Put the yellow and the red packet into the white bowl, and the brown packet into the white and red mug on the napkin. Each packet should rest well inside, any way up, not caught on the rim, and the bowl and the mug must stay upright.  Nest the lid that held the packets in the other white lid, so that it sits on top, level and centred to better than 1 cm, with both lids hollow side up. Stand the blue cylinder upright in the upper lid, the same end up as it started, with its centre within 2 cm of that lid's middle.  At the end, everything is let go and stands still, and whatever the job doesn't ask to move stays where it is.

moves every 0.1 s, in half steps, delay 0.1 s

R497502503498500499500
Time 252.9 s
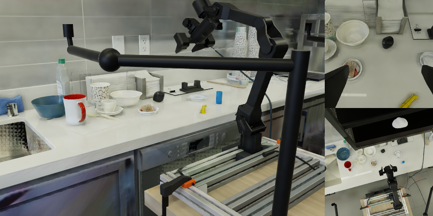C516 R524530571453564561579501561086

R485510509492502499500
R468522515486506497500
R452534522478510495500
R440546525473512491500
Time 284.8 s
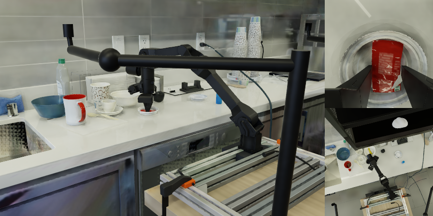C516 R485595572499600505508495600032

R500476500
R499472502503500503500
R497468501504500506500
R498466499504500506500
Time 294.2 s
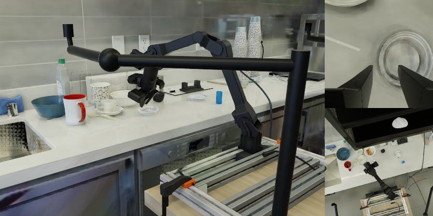C516 R481585561479592533554482583030

R498516504
R498516504
R498514504
R498512504
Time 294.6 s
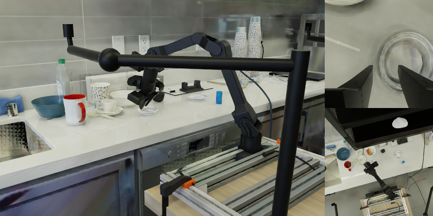C516 R480588562479592533554482582030

R498512504
R499512502
R499510502
R499510502498500499495
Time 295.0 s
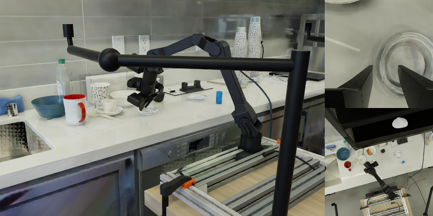C516 R480590562479592533554482582030

R499510502498500499495
R497510501
R497508503
R499510502
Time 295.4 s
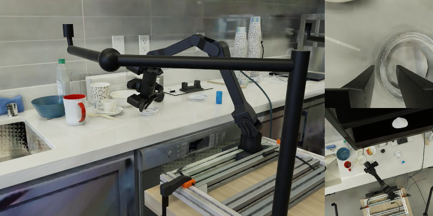C516 R480591563479592533554483582025

R499510502
R499512502
R499510502
R500506500
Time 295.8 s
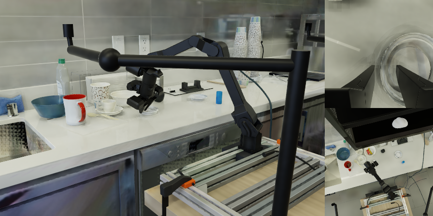C516 R480593563479592533554483582025

hold
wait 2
R500502500500500500495
R501502498500500500495
R500500500500500500492
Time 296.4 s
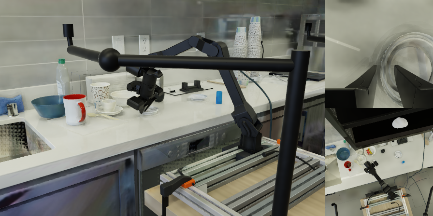C516 R480593563480592533554483582018

R500500500500500500492
R500500500500500500493
R500500500500500500495
R500500500500500500495
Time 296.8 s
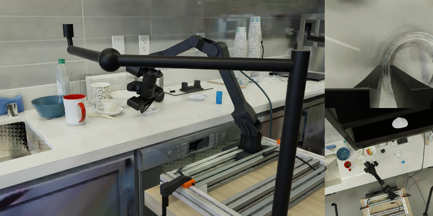C516 R480593563480592533554483582006

R500500500500500500495
R500500500500500500495
R500500500500500500495
R500488500500500500506
R500476500
R500478500
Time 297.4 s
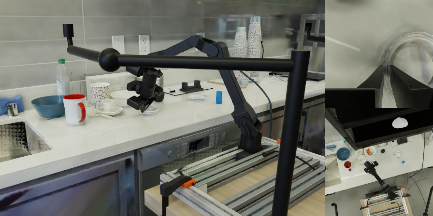C516 R480592563480592533554483582005

R502480496
R504482495
R503486497
R501494498
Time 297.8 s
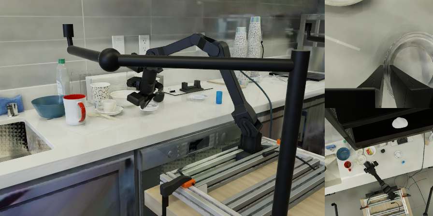C516 R480588563480592533554483583005

hold
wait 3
R508498516502504501500
R532496560502516501500
R568494614501532498500
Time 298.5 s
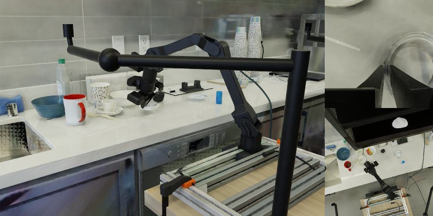C516 R482588567480592534557482580005

R605488657501544498500
R640486676502552496500
R667486674503556497500
R682486654503556499500
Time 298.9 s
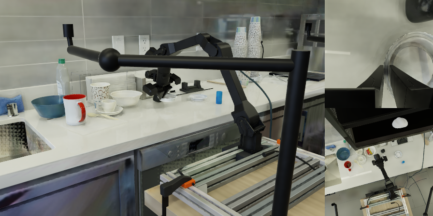C516 R508585600495592539581480556005

R678490624501550498500
R648492588501538498500
R594496549501524498500
R536498519500508500500
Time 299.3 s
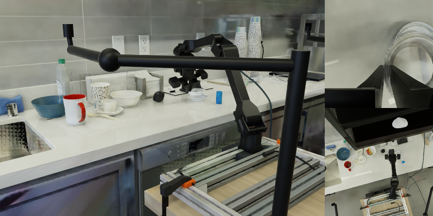C516 R538583619507591540593479531005

R506500502
hold
hold
hold
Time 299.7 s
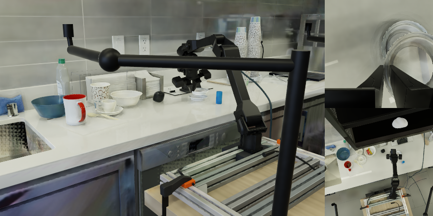C516 R538584619507592539593480531005

hold
R499504513
R500510522500502500500
R500516526
R500516526
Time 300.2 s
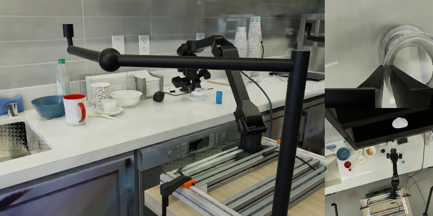C516 R538585622507592540593479531005

R498514525500502500500
R500518517
R498522510
R497518501
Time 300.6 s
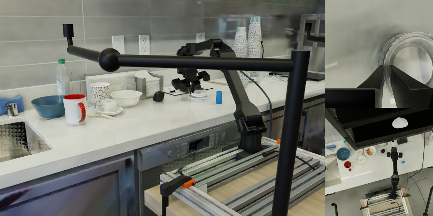C516 R538589626508592540593479530005

R501512498
R499506497
R496502500
R498500506
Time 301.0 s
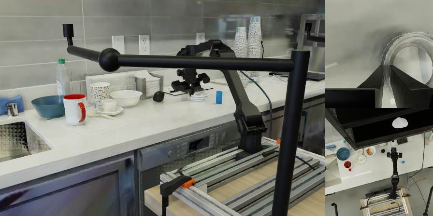C516 R538590626508592540593479530005

R501502507
R506502502
R505502498
R502502496
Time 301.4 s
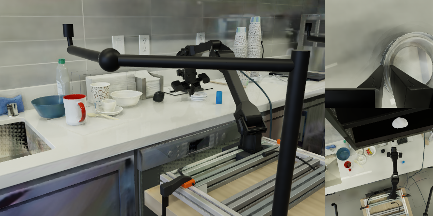C516 R538591626508592539593479529005

R498502499
R496504498
R498506499
R500506500500500500514
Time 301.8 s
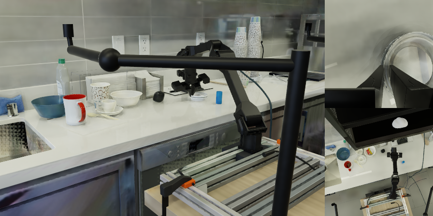C516 R538591626508592540593479530005

R500502500500500500513
R501504498498500499508
hold
hold
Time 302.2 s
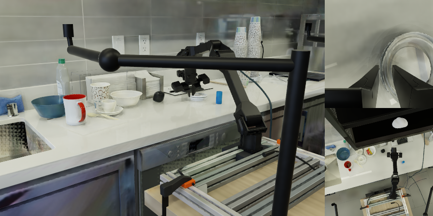C516 R538591626508592539593479530017

hold
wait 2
R499488497500500500507
R499476493500500500507
R499470491
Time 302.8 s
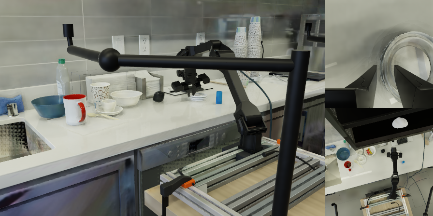C516 R538590625508592539593479530025

R500474494
R500474494500500500527
R499472491500500500528
R499470491500500500516
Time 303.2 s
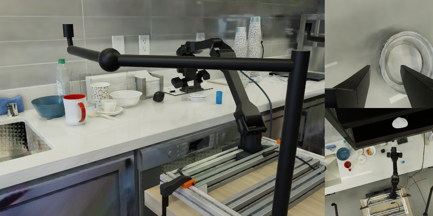C516 R538584624508592539593479530054

R500482496
R498494499
hold
hold
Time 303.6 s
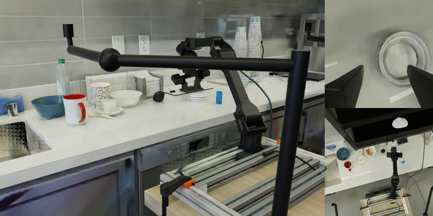C516 R538582623508592539593479530052

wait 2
R512498498502502501500
R538494492500506506500
R572490482497512512500
R598486471496518516500
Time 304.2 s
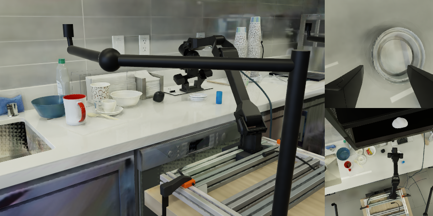C516 R545581622506592538595483526052

R607490459497520518500
R605494450499520519500
R593496447500518517500
R572498451500514515500
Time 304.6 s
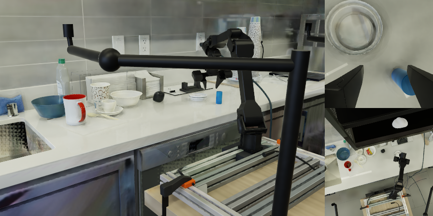C516 R567579611499593537599497510052

R541500467500510511500
R517500485500504504500
R502500496
hold
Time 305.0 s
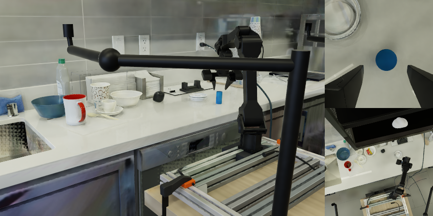C516 R571578608497593537600500508052

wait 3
R503508503
R504516506
R503518508
R502512505
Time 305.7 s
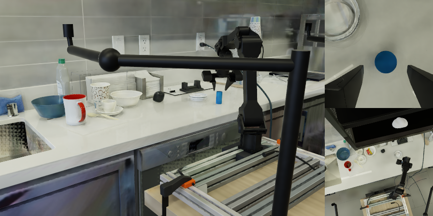C516 R571580609497593537600500507052

R500510504
R498514504
R498514504
R499514502
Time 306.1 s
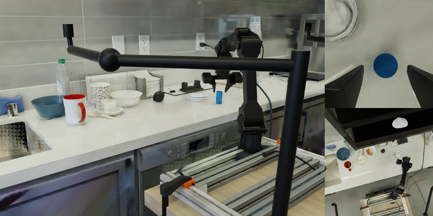C516 R571583610497593537600500507052

R501512503
R501512503
R499510502
R499510502
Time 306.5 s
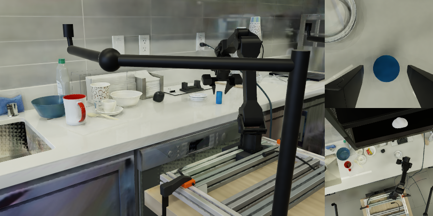C516 R571585610497593537600500507052

R499510502
R498510504
R498510504
R501510503
